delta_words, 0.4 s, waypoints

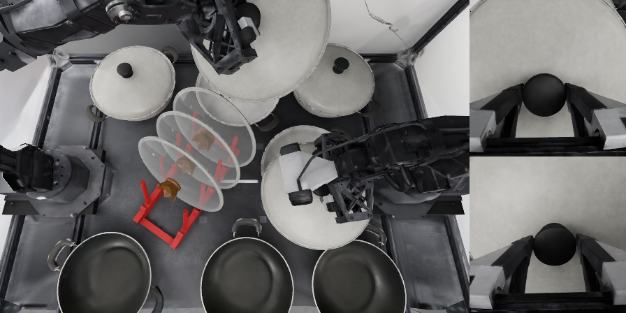R 175 478 78, -6 100 -7, -15 6 99, 41. L 21 280 297, 55 66 51, 41 32 -86, 39. Camera 691, 0 96 28, 100 0 0

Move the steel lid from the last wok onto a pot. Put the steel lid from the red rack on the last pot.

R right 27 down 19 away 66 tipaway 3 cw 9 tipleft 7 close 19 L right 31 down 68 away 60 tipnear 8 ccw 4 tipleft 1 close 17
